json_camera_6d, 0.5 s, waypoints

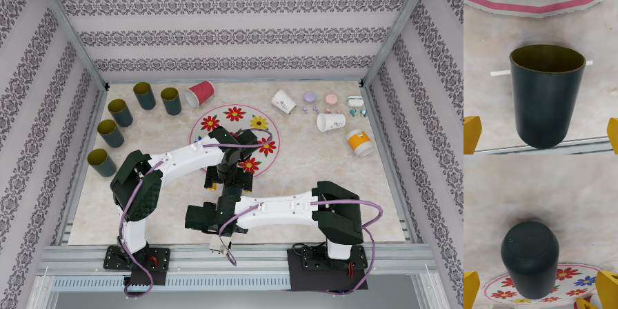R -18 188 889, -2 9 100, -98 -19 0, 88. L -6 108 928, 6 57 82, 99 6 -12, 92. Camera 955, -1 -50 -87
{"right": {"position": [-0.018, 0.188, 0.889], "rotation": [-0.188, 0.978, -0.095, -0.982, -0.189, 0.000], "gripper": 0.088}, "left": {"position": [-0.006, 0.108, 0.928], "rotation": [0.113, -0.817, 0.565, 0.992, 0.056, -0.116], "gripper": 0.092}}

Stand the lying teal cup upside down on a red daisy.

{"right": {"position": [-0.008, 0.182, 0.895], "rotation": [-0.110, 0.992, -0.063, -0.992, -0.106, 0.062], "gripper": 0.087}, "left": {"position": [-0.048, 0.056, 0.889], "rotation": [0.086, -0.916, 0.392, 0.996, 0.080, -0.033], "gripper": 0.093}}
